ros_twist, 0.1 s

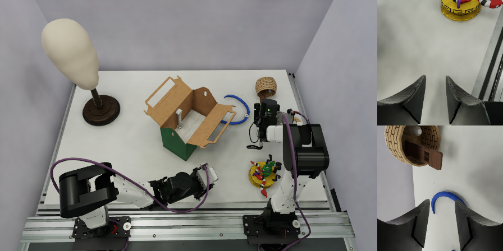R 486 -330 64, 80 -32 -51, -56 -7 -83, 38. L 149 -90 72, 43 -84 -34, -90 -43 -9, 30. Camera -154 3 952, 53 -1 -85, -1 -100 1

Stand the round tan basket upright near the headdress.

right_twist: {linear: {x: 0.020, y: -0.019, z: -0.054}, angular: {x: 0.15, y: -0.09, z: -0.24}}
right_gripper: {position: 0.038}
left_twist: {linear: {x: 0.000, y: 0.000, z: 0.000}, angular: {x: 0.00, y: 0.00, z: 0.00}}
left_gripper: {position: 0.030}
